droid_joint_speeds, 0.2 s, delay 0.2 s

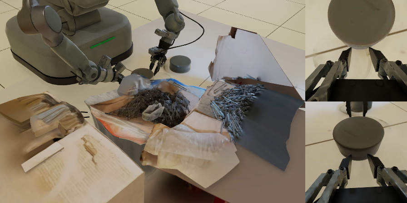R joints -22 59 -98 75 40 25 10, 205 32 32, 15 80 -58, 98 -18 0, 35. L joints 66 -46 7 -85 21 -3 55, 231 169 33, -8 -48 -87, -98 17 0, 37. Camera 1093 -807 906, -51 58 -64, 75 67 1

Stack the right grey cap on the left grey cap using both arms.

[0.24, -0.31, 0.01, 0.64, -0.05, -0.30, 0.08, 0.64, 0.10, 0.27, -0.13, -0.51, -0.18, 0.25, 0.17, 0.64]
